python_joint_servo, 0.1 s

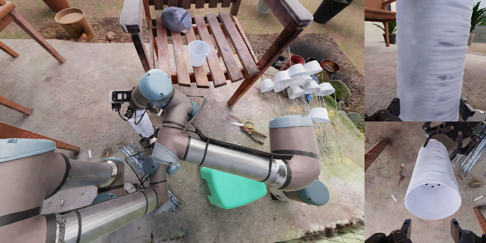R joints -17 -136 -37 -61 85 8, 418 363 351, 26 54 -81, -90 44 1, 61. L joints 8 -87 141 -85 -31 28, 382 352 115, 79 55 -28, 57 -82 0, 88. Camera 136 154 844, 38 -4 -93, -5 -100 3
right.servo_j([-0.289, -2.378, -0.643, -1.071, 1.479, 0.146])
right.gripper.move(0.061)
left.servo_j([0.136, -1.522, 2.468, -1.487, -0.541, 0.487])
left.gripper.move(0.088)

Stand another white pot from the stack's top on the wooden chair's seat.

right.servo_j([-0.285, -2.390, -0.644, -1.062, 1.479, 0.147])
